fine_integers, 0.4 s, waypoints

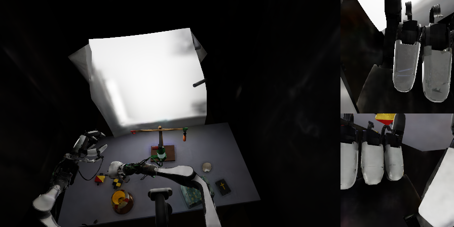R 390 272 52, -47 19 -86, -36 -93 -2, 66, tips 41 113 69, 43 21 77, 27 72 3, 40 72 -13, 54 69 -27. L 469 291 374, 20 -98 4, 95 21 23, 39, tips 29 -96 68, 27 -31 71, 28 -67 7, 43 -64 -4, 59 -60 -15. Camera -71 -33 1175, 65 -4 -76, -9 -100 -3
39050,27173,5229,-28819,5315,7754,6630,4128,11279,6862,4338,2052,7680,2714,7188,300,4028,7211,-1255,5352,6897,-2705,46913,29114,37377,11492,11183,-8946,3887,2919,-9590,6838,2720,-3056,7065,2760,-6724,674,4282,-6392,-438,5926,-5983,-1459

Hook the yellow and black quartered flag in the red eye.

38547,29756,3295,-29041,5293,7657,7279,4131,11263,6861,4346,2090,7674,2711,7188,297,4030,7212,-1253,5352,6897,-2705,46913,29117,37380,11493,11183,-8945,4479,2922,-9531,6827,2725,-3090,7055,2760,-6724,674,4282,-6392,-438,5926,-5983,-1459
